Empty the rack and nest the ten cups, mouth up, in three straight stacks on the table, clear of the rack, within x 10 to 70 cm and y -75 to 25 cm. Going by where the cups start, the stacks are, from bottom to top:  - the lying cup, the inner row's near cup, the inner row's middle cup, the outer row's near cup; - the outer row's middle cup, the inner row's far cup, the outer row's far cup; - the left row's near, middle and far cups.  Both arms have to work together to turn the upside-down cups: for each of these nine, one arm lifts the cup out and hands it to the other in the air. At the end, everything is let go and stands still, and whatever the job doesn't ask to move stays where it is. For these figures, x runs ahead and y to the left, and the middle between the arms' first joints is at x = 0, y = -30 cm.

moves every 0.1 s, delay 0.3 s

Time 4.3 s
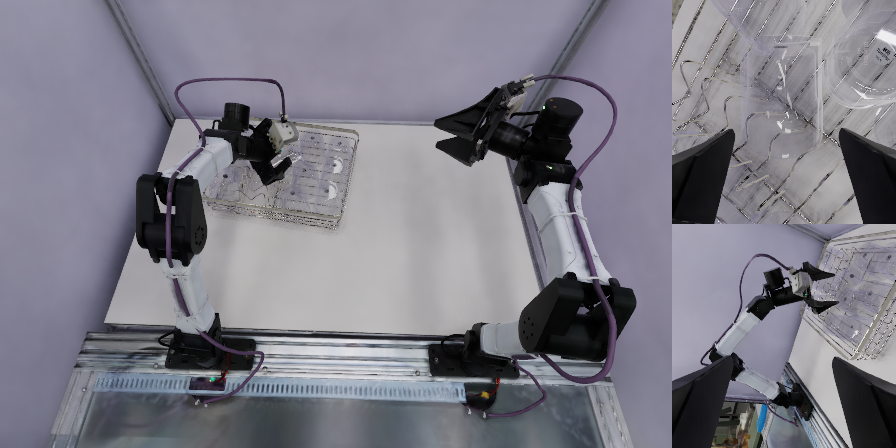C561 R550632381419507559528592528090 L458699412556568548545524414090

L503515509
L501511508
L500507505
L499504504
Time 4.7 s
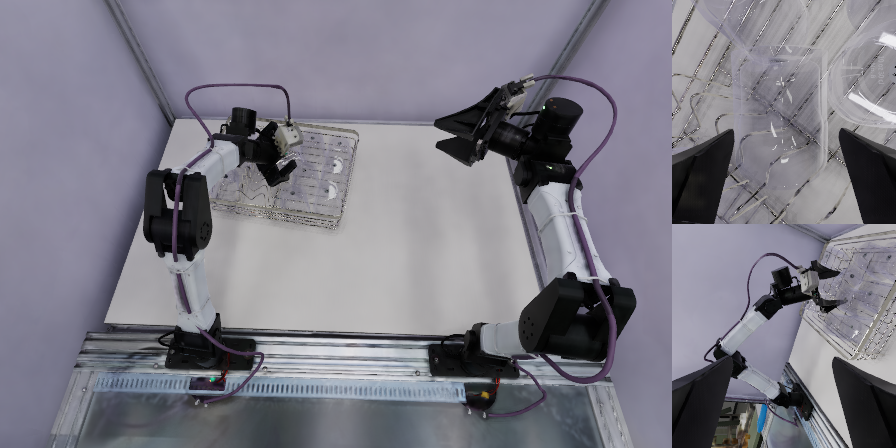C561 R550632381419507559528592528090 L460705415557567548544525414090

L498503503
L498503503500498502500
L498503503
L498503503
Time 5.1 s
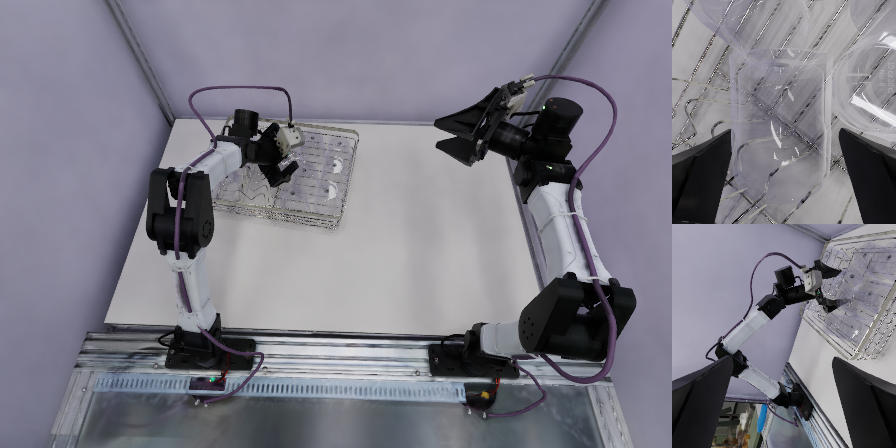C561 R550632381419507559528592528090 L461706416557567548544525414090

L498502503
L498501502
L498500502
L498499501
L499498501
L499497501
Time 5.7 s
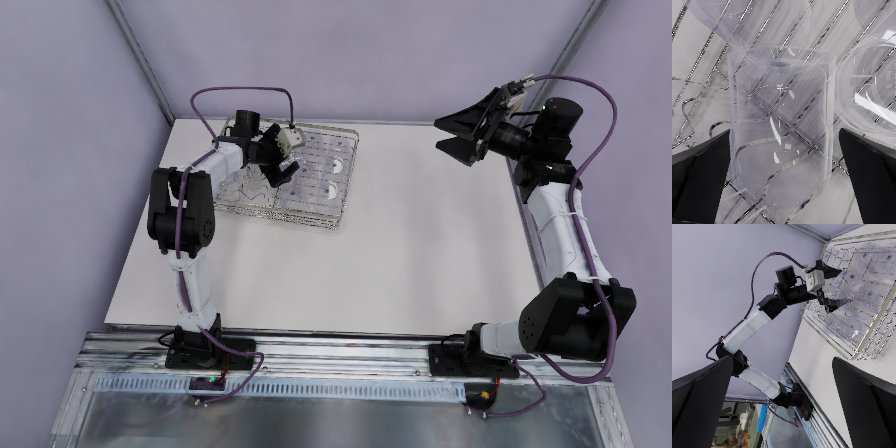C561 R550632381419507559528592528090 L461707416555567549545525414090

L499497501
L500498501
hold
hold
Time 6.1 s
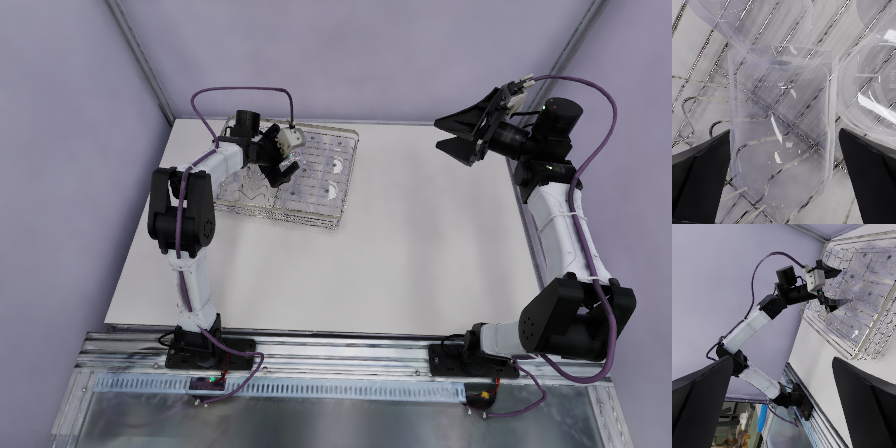C561 R550632381419507559528592528090 L461707417555568549545526415090

hold
R499500500502500499500 L500499499499500500460
R498501501504500498500 L499499500499500500460
R495502502510499496500 L500498498499500498470
R493503503516499494500 L500497498500500497470
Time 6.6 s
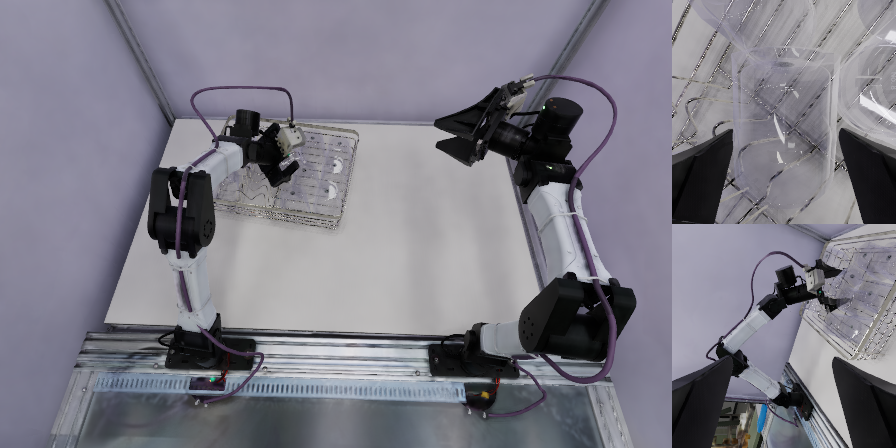C561 R550632381419507559528592528090 L460707417555567550545526415086

R488504504524498491500 L501487499503500490470
R485502505531498488500 L502477500506500483490
R483500506539498485500 L504461501510501476490
R482499507544498484500 L505445501512502473490
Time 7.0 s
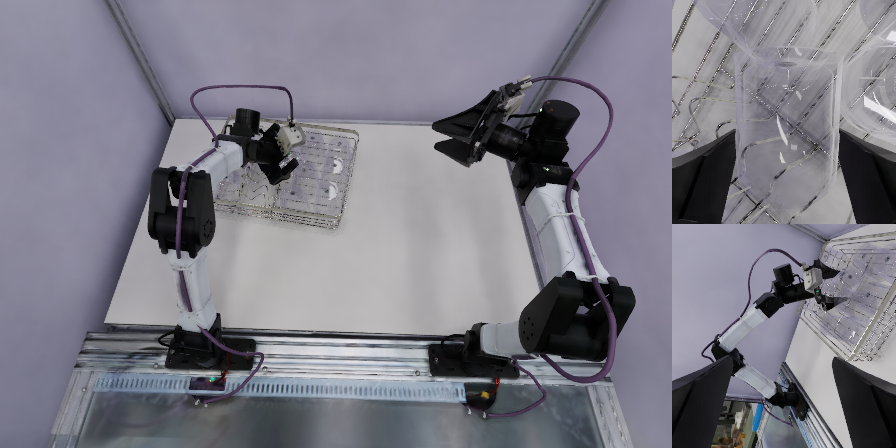C561 R549633381419506558529590532090 L460707417554568550546526415081

R481499508550498482500 L507432501512503477490
R480499510553498481500 L508424502512503482490
R478499512557498480500 L508423501511504488490
R477500513559499479500 L508423501510503492490
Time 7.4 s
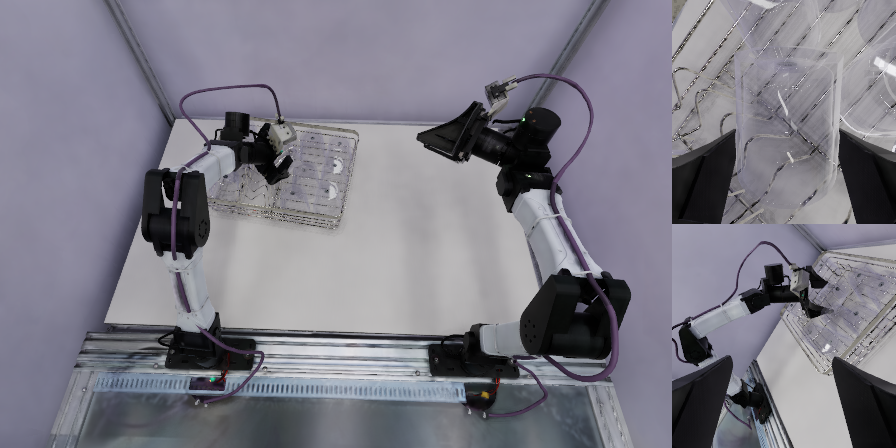C561 R543636381416501555537574556090 L460704417563558552552519417081

R477504514561499479500 L506427500507503494490
R477504514562499479500 L505433495504502494490
R477503515564499479500 L511443488497501489490
R476503515564499479500 L517452482490499483490
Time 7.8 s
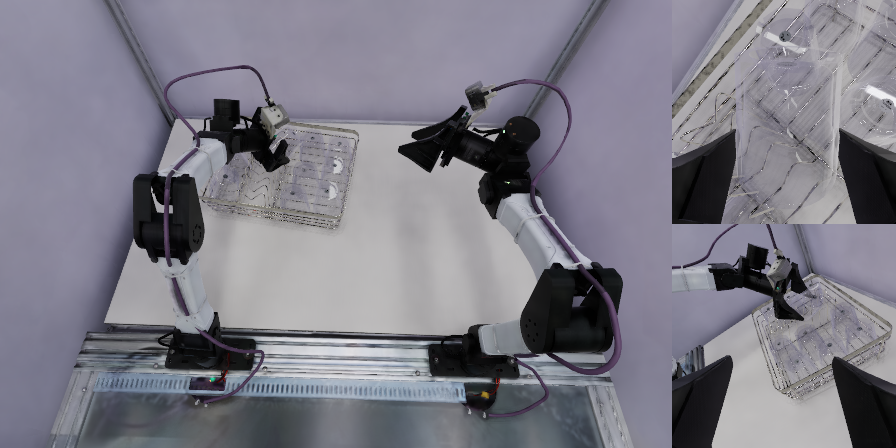C561 R535638381412493548543534584090 L461689419569548555554518417081

R475504513564498479500 L528455474480497474490
R475504511563498479500 L535453470473495467490
R476505510561497479500 L544448465467493459490
R477505509559497479500 L552445460462492454490
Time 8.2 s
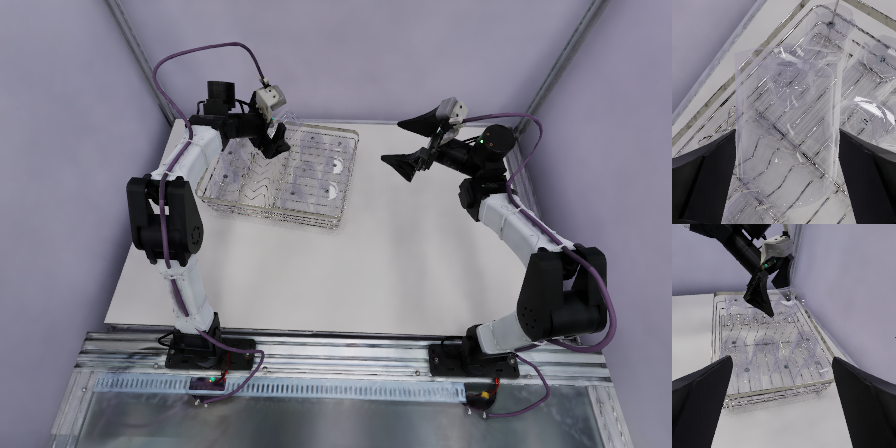C561 R526641383408489539540478589090 L463679418571546553557508418081

R478504508556497481500 L557442456459492450490
R478501508554497482500 L558442454457491447490
R479499508550497483500 L556445456457491447490
R480498508546497484500 L554445458458490447490
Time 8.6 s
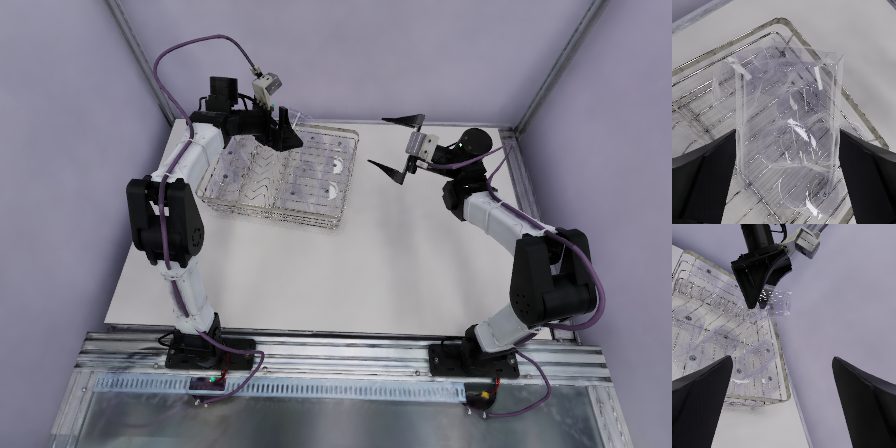C561 R518646384405491529527430566090 L473672410579539547561460431081

R483499507539497486500 L550445462463491451490
R485501506534497488500 L546445464467491453490
R488501505526498491500 L536446472475491461490
R490500504520498493500 L525448481483491468490
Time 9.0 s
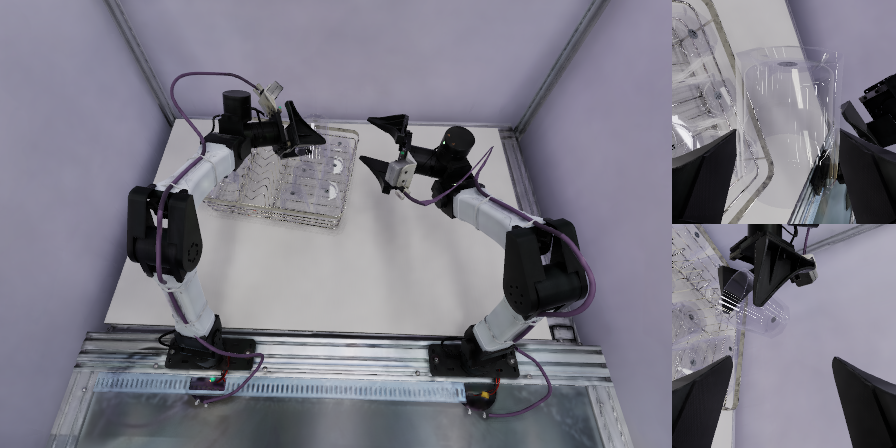C561 R512649385403497523511405530090 L490667397587525542540413470081

R493498503514498495500 L510454492494492478490
R495495503509499497500 L501462496501494485490
R496494502506499498500 L497469497505495491490
R497495502503499499500 L496475496507497494490
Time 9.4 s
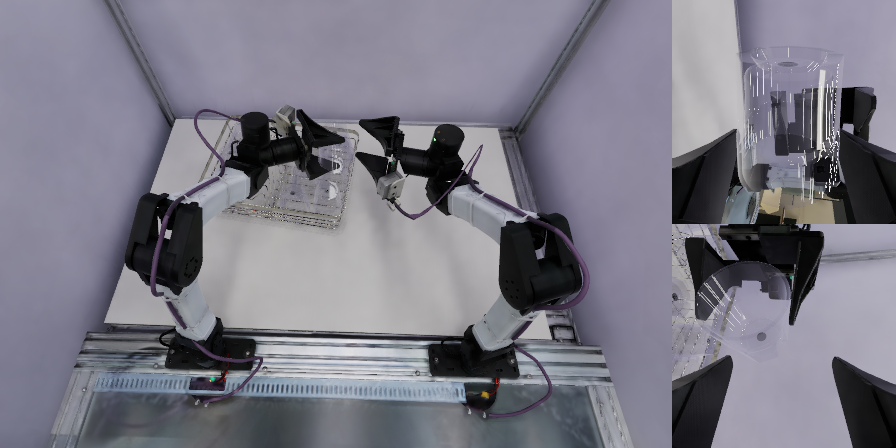C561 R509651386402501521501400508090 L503660387590512542511401505081

R497494502 L496479495508497496490
R497494502 L497480494508498497490
R497495502 L497482495508498498490
R498498501 L498485497507499499490
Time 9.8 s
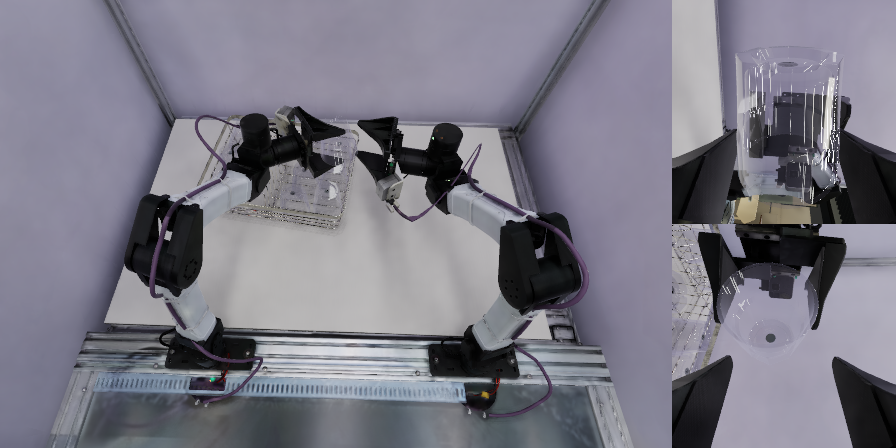C561 R509652387402502521499400503090 L503656388589507545503401510081

R498501500 L500493499504500499490
hold
L501506501
L501507501
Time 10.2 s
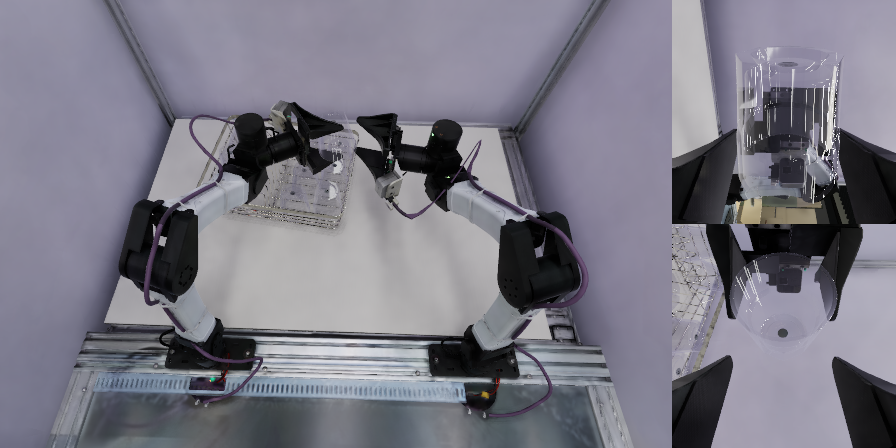C561 R508650387402502521498400501090 L503651386588502547500400503081

L501507501
L501506501
L501506501
L501506501
L501506501
L501506501
L500506501
L501505501
L500504500
hold
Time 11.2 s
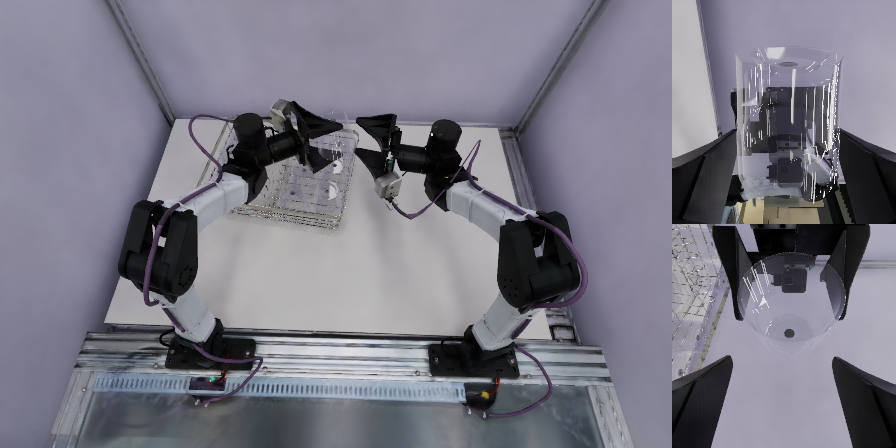C561 R508650387402502520498400502090 L503650386588501547500400502081

hold
hold
hold
hold
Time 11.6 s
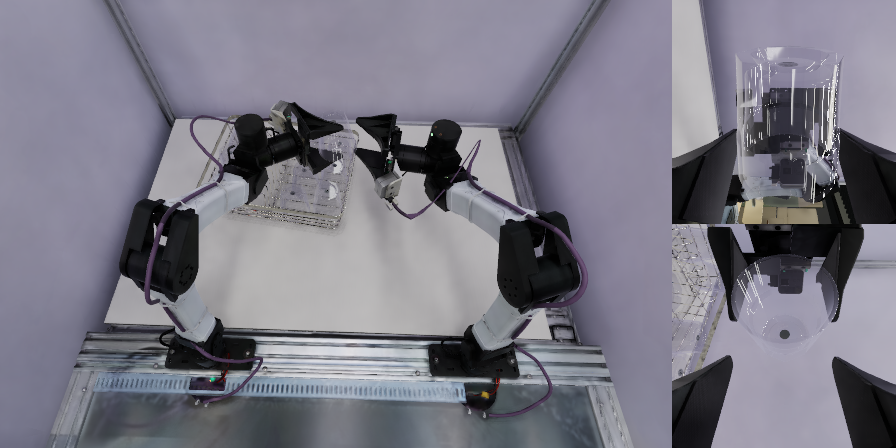C561 R508650387402502520498400502090 L503651387588502547500400503081

hold
R500498500
R492497504
R484496507
R474498511
R469503514
R473506515497503499500
R479507515497504499500
R490505511497504499500
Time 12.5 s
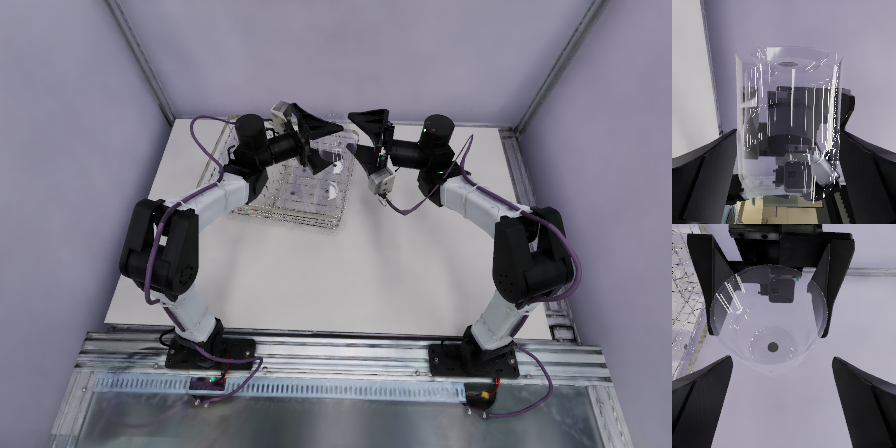C561 R502648388402501517499400499090 L503652386588502547500400504081

R497504509498504499500
R501504506498503499500
R502504504498503499500
R501504504498502499500
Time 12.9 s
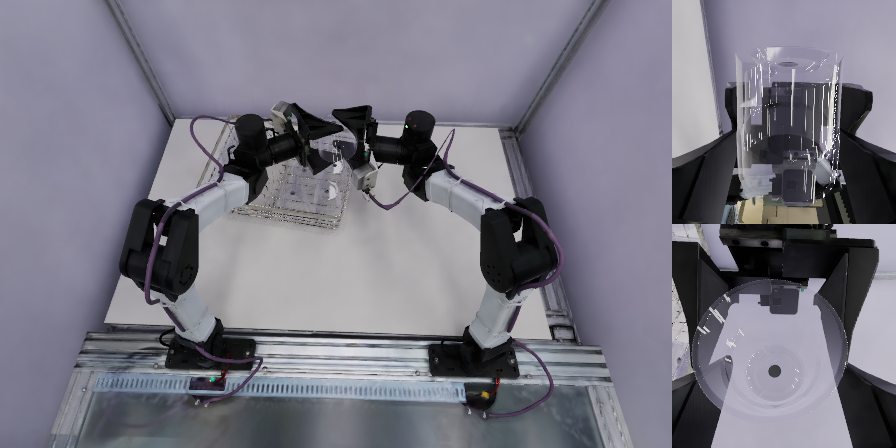C561 R495649391402501518499400500090 L503652386588502547500400503081

R501504504498502499500
R501504503
R501503502
R501502501
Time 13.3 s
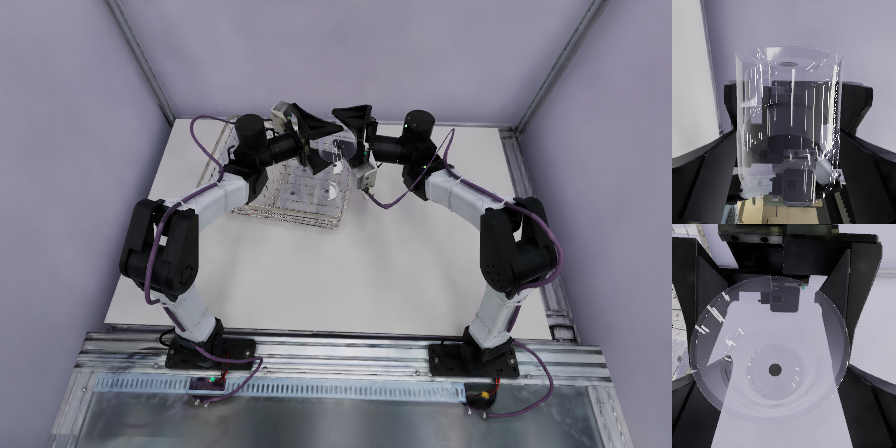C561 R495649392402502519498400500090 L503652386588502547500400503081

hold
hold
hold
hold
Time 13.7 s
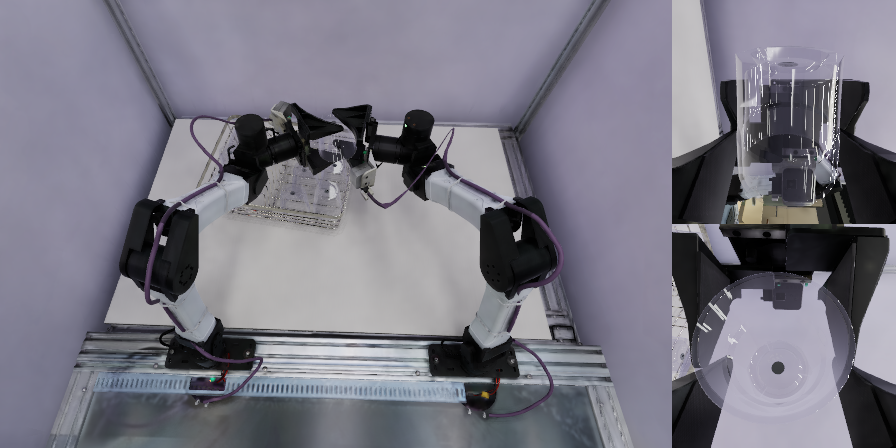C561 R495649393402502520498400501090 L503652386588502547500400503081

R500500500500500500468
R500500500500500500468
R500500500500500500476
R500498500501500501484
R500498500501500501485 L500500500500500500514
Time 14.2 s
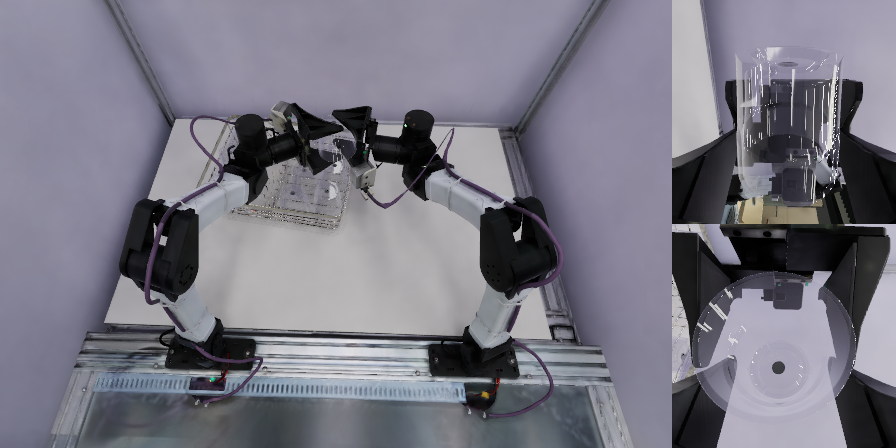C561 R495650393402503520498400502078 L503652386588502547500400503081

R500498499501500501484 L500500500500500500509
L500500500500500500509
R500498499
R500497499
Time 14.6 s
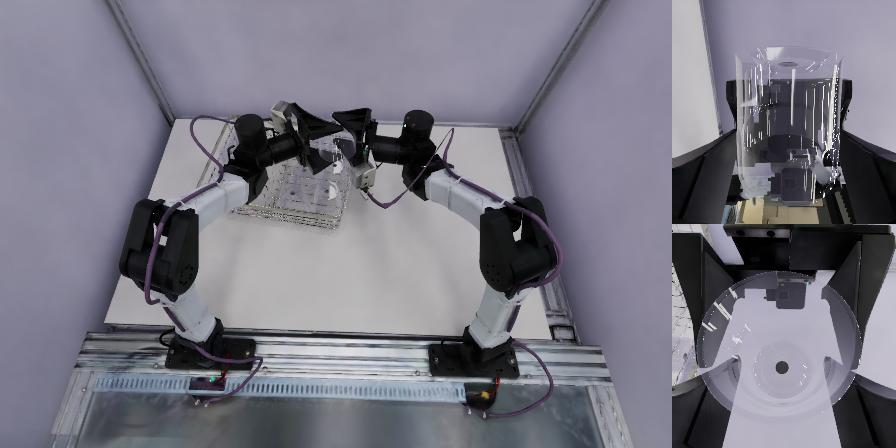C561 R495650393402503520498400502075 L503651386588501547500400503085

R500498499
hold
R502500499 L499500499
R503501500 L497500498
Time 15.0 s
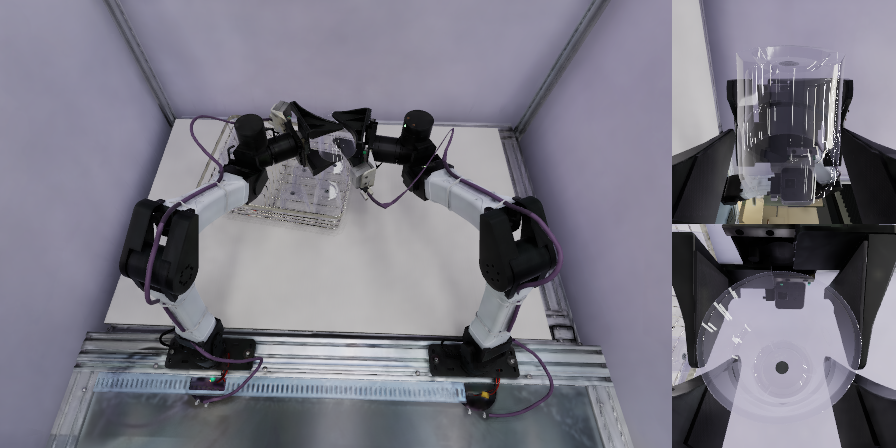C561 R495650393402502520498400502075 L503651386588501547500400503089

R508502500 L488500493
R514501501 L479500487
R523506501496503503490 L471502483503500505500
R533507503494507507490 L466502483506500510500
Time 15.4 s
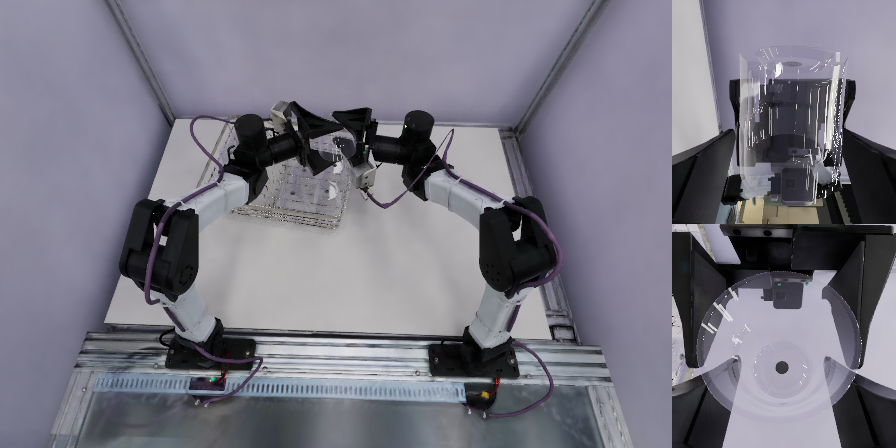C561 R495649393402502520499400501075 L503652386588502547500400503089

R546513504489514513490 L470510487512500521500
R553511504487520519490 L476523490515501531500
R563508505485528526490 L478539493519501544493
R572504508484533531490 L477546498523500552493
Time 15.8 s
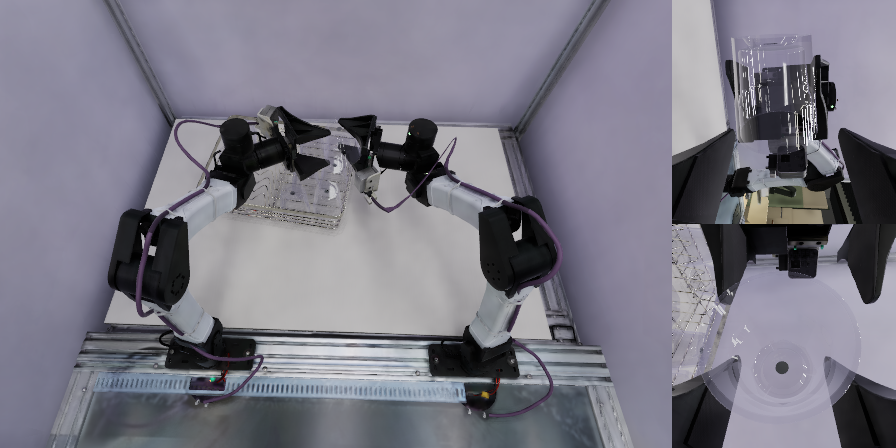C561 R500657393403502523500400509075 L494653383587505548505400501089

R584506513481540536490 L471550500527499559494
R594508517479544539490 L467553500529498564500
R602515520477548542490 L466554501529498565500
R608525522474550543490 L466550502529498565500
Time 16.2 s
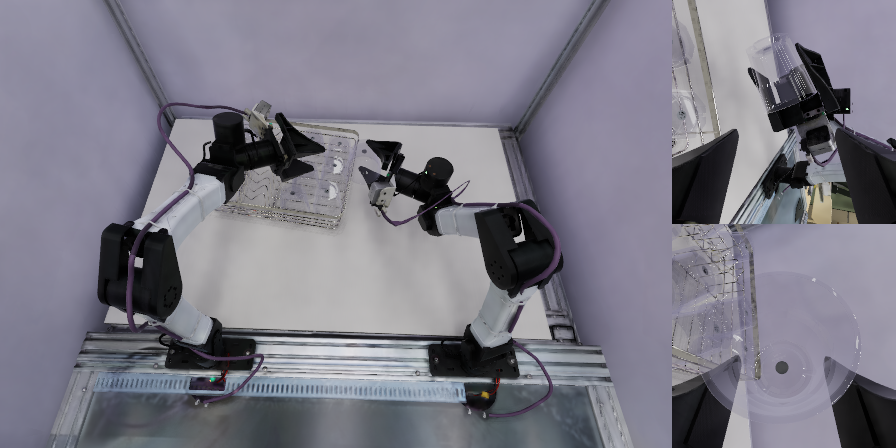C561 R516671393412495547522407530075 L488662382582526551539410482083

R611536523472550544490 L465543505527497558500
R613543522470550543490 L464541505524496553500
R611545519471548542490 L469530506518495540500
R607549516471546540490 L475516508514496529500
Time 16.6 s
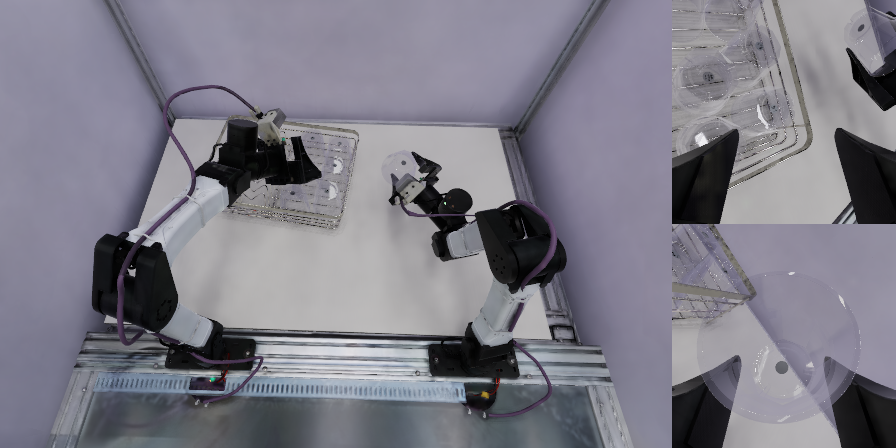C561 R543680398445488583564431533075 L481676382561549563579453460083

R597553512471542536490 L483501510511496517500
R587554512472537533490 L489494510509497509500
R571544511477531528490 L494493506506498504500
R559538508481526524490 L497494504504498502500
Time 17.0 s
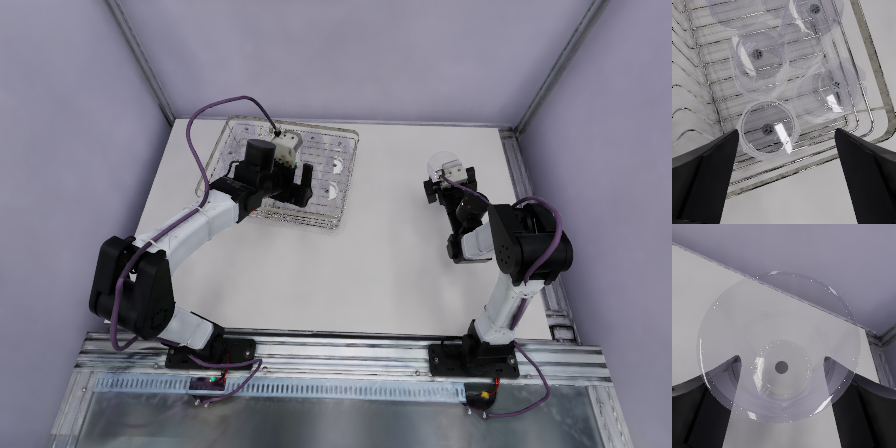C561 R576694403491502600594469509075 L473687382540558571590492456083

R539528503486518516490 L499495502503499501500
R525519502490511511490 L499494502503499500500
R514509501495506506490 L500495502
R509501504498504503490 L500496501
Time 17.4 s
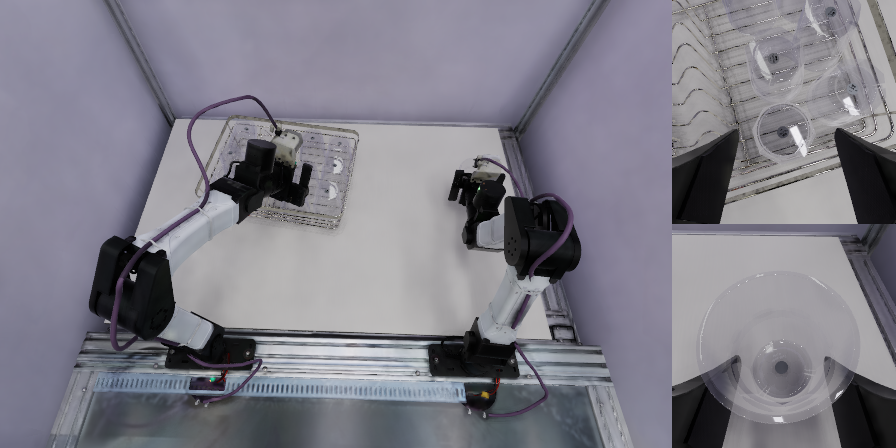C561 R599707406518524595598494483075 L471687384536557574590499457083

R509496505500503501490
R509493506
R509492507
R509491507502502499490
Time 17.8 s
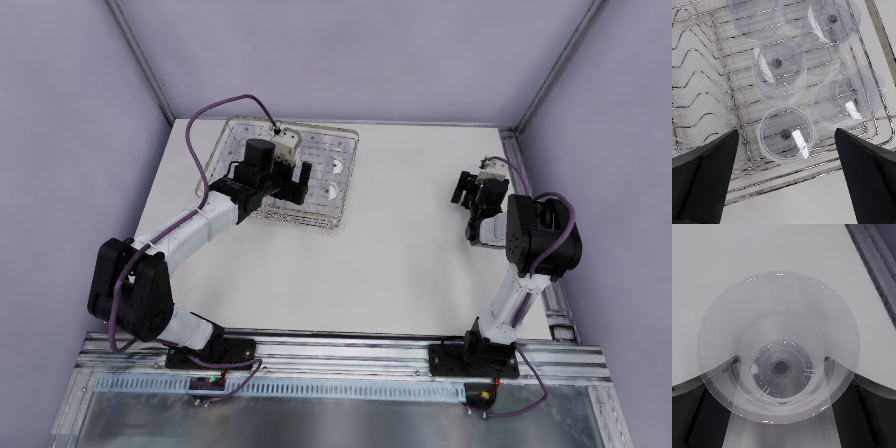C561 R601712405521533592597500478075 L471685384535555576591500458083

R508492506502502499490
R506495503
R503499500
hold
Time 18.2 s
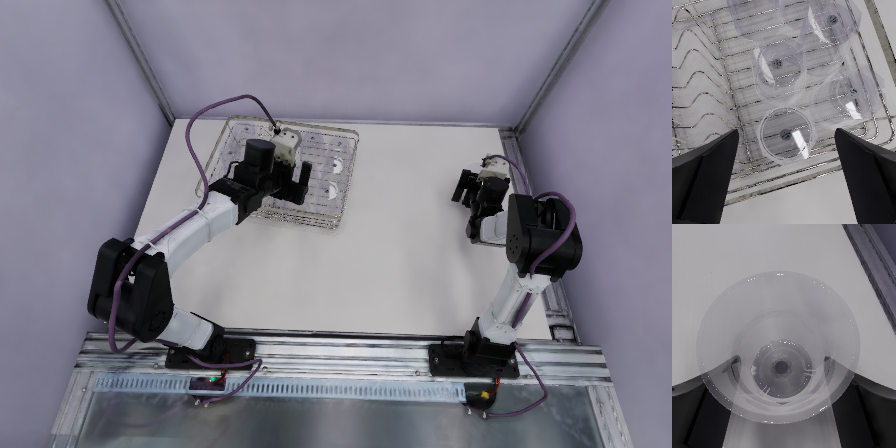C561 R602711406522533592597501477075 L471685384535555576591500458083

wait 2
R500501500 L501505500499500501500
R499502499 L501509500497500501500
R499505499 L501519500495500502500
R498508498 L500529501492499503500
R498511497 L500538501490499504500
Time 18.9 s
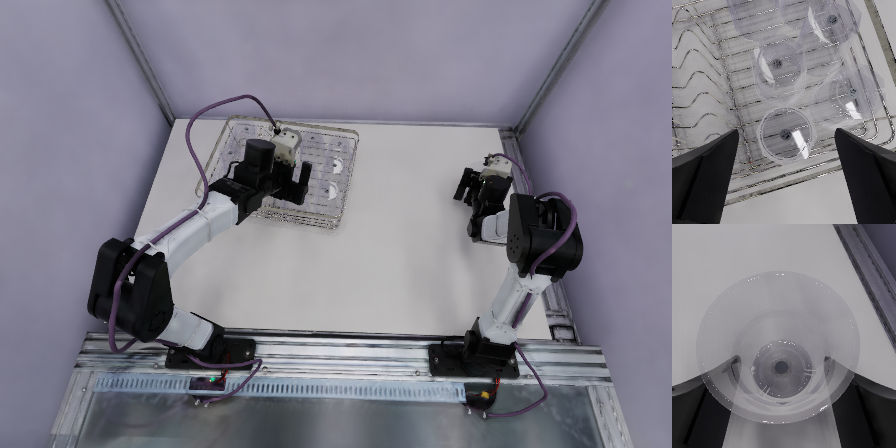C561 R604711406523532592597501475075 L471685384535555576591500458083

R497511497 L500544501488499505500
R497508497 L500538501490499504500
R497506496 L500531500492499503500
R497505495 L499520500494499502500
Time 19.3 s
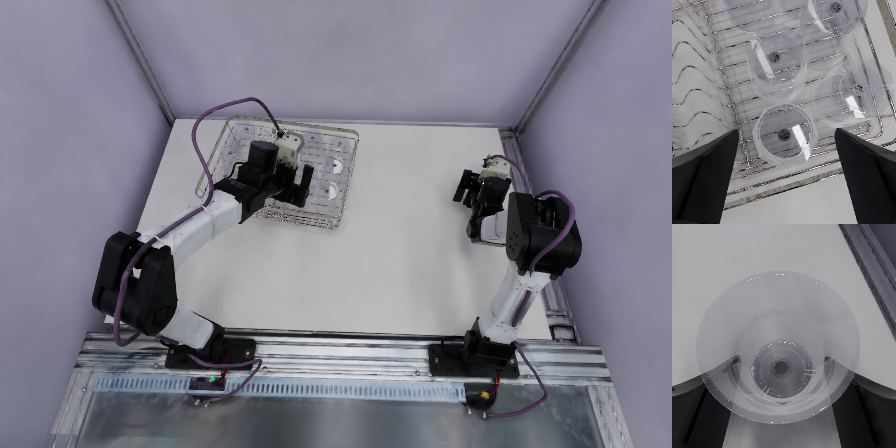C561 R604713406523533591597500475075 L471690384534559573591500457083

R496505494 L499514500496499502500
R496505494 L499511500497499501500
R496506494 L499510500497499501500
R496506494 L499510500497499501500
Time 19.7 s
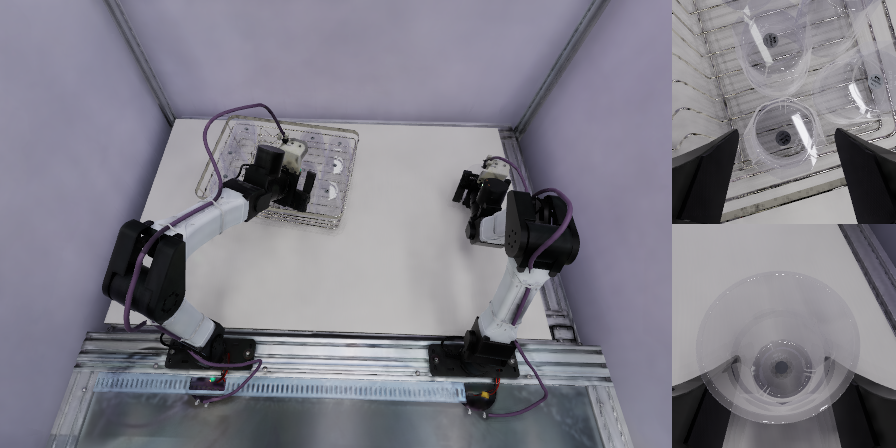C561 R604714407524532592597500475075 L471697384533564569590500457083

R496506494 L499510500497499501500
R496505495 L499509500497499501500
R497505496 L499506500
R497505497
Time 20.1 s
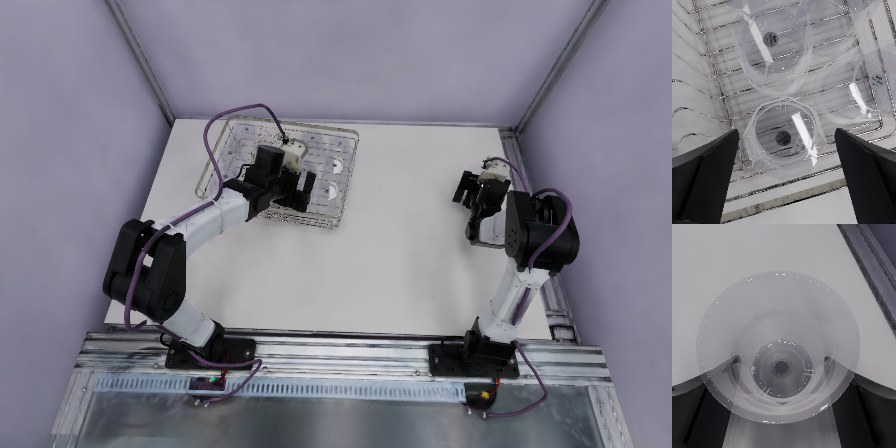C561 R604714406524531592597500475075 L471698384533565569591500458083

R498505498
R498505498
R499505498
R500505498
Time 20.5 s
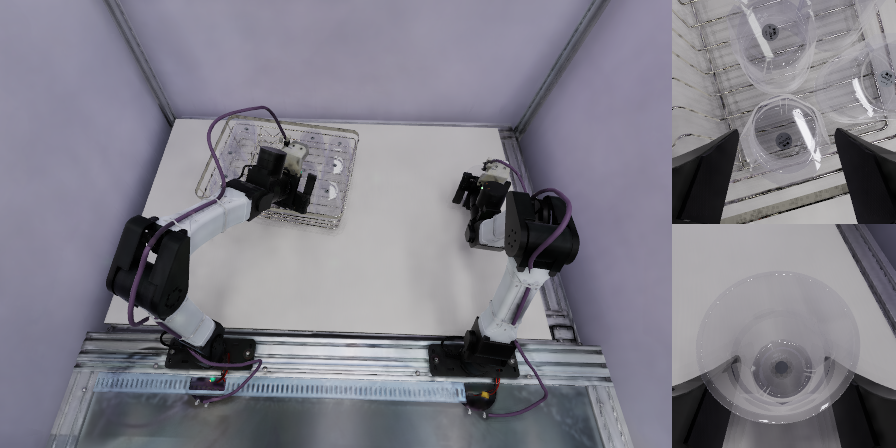C561 R604714406524530592597501475075 L471700384532566568591500458083

R500505498
R500504498
R499504498 L501498501
R499504498 L501498501
R499504498 L501497502
R500504498 L501497502
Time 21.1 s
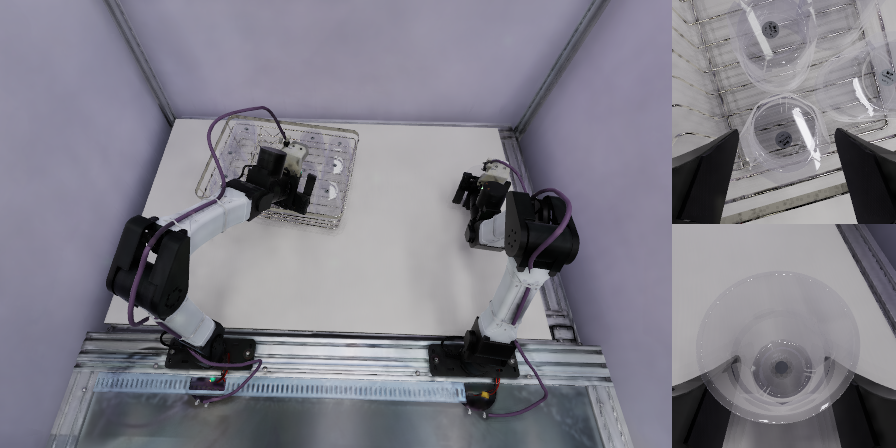C561 R604714406524530592597501475075 L471700384531567567591500458083

R500504498 L501497502
R500504498499500500516 L501497502501500500467
R499504498499500500516 L501498501501500500467
R498500493499500500515 L500498501501501500476
R498490492 L501497501500501500480
R495472481504500500500 L501486501500501500480
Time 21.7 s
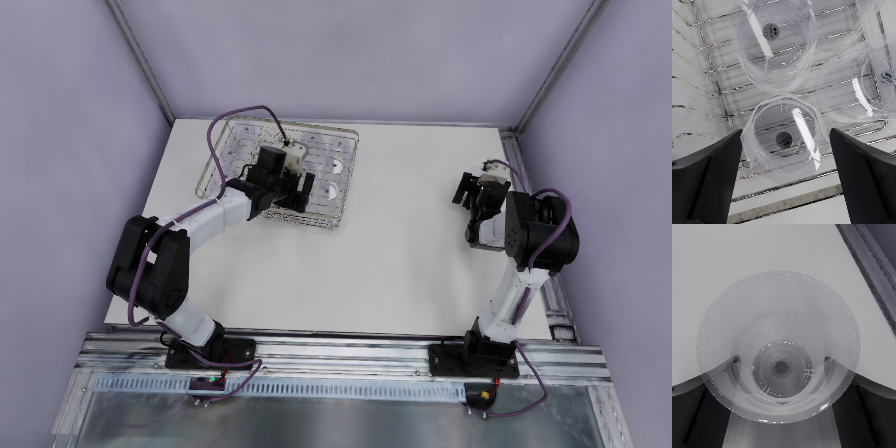C561 R604715405524531592597500475081 L471700384531567568591500458073

R492459470504500499500 L501475502500501500480
R487450465505499501500 L501456502
R484443469507499502500 L501442501
R476447481507498509500 L500434500
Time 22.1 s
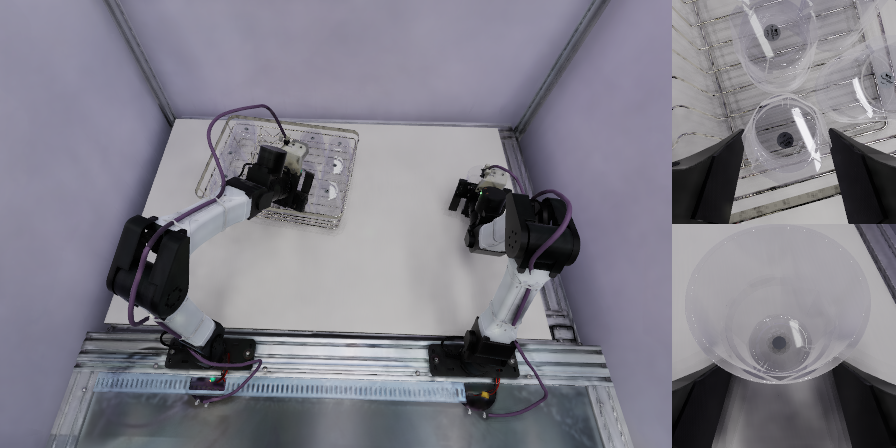C561 R603718399524537590597500475089 L471698384531567567591500458071

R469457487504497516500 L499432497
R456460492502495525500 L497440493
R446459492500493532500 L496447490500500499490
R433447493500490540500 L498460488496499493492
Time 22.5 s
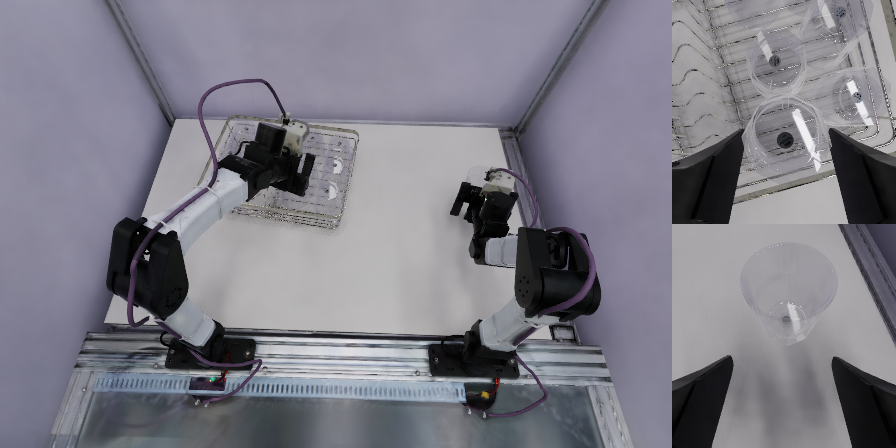C561 R597704389521534592597503477089 L472683387531567568591500459071

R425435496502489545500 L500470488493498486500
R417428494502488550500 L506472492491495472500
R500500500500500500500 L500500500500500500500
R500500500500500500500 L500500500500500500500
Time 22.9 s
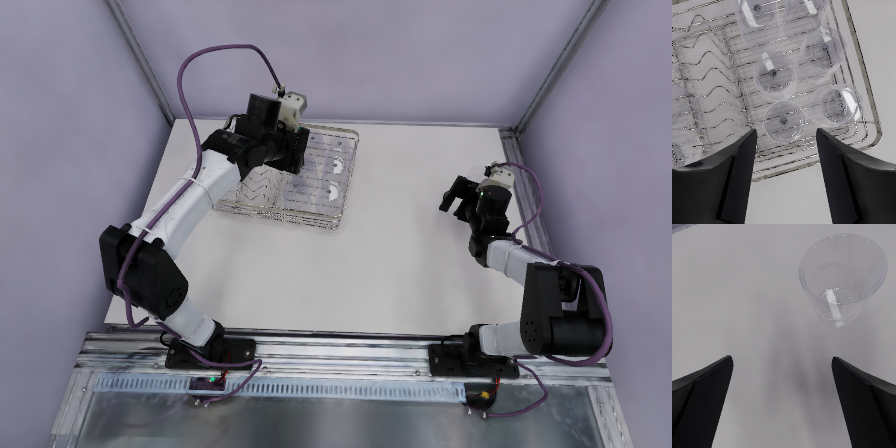C561 R583695386506539592594528482089 L473666388533564569591498459050

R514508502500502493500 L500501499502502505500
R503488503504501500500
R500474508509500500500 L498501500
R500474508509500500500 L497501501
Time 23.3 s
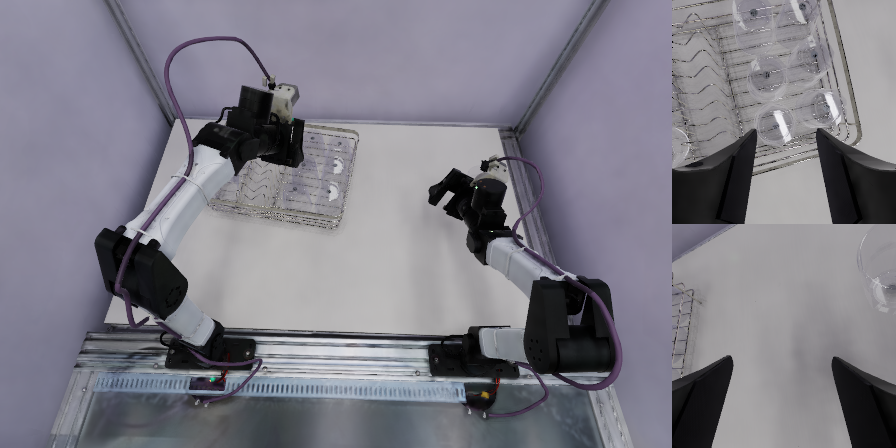C561 R574693385495543590589542485089 L473663388536563569592489462050

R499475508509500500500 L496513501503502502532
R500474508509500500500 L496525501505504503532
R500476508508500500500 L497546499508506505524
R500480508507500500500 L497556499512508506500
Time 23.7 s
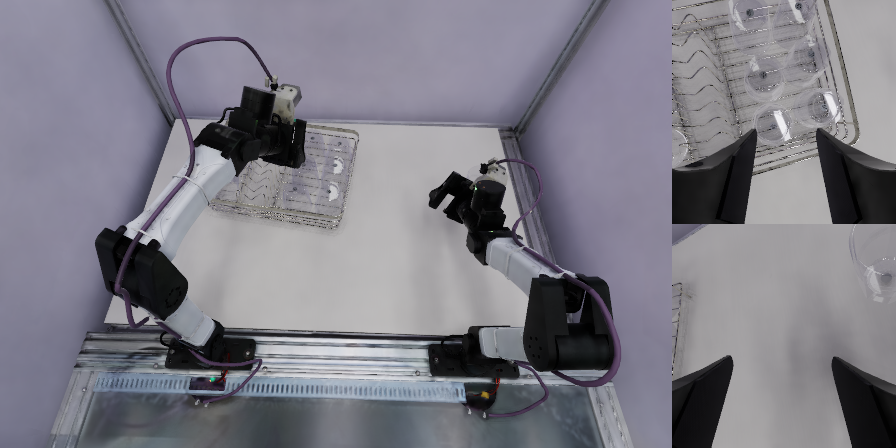C561 R574695384496545589589542484089 L474663387536563569592490461054

R500486507505500500500 L498542503516508504500
R500491506504500500500 L500524508518507502500
R500495503 L502499513517505499500
R500498501 L503486512514503498500
